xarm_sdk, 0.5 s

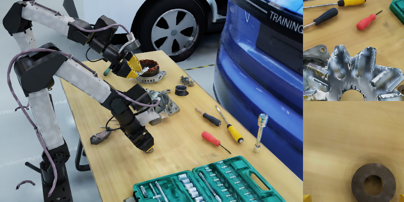R 311 -169 39, 45 12 -89, 23 -97 -1, 61. L 344 -2 229, 69 -48 -54, -47 -87 17, 77. Camera 27 -1041 759, 29 80 -52, 94 -34 0
right.set_servo_cartesian([311.1, -168.9, 38.5, -179.2, -27.4, 12.8])
right.set_gripper_position(550)
left.set_servo_cartesian([343.7, -2.3, 229.2, 162.8, -55.3, -14.3])
left.set_gripper_position(696)

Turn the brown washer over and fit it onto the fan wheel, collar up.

right.set_servo_cartesian([318.2, -173.3, 43.8, -179.9, -27.8, 12.1])
right.set_gripper_position(546)
left.set_servo_cartesian([348.5, 15.7, 208.0, 200.8, -56.2, -44.7])
left.set_gripper_position(590)
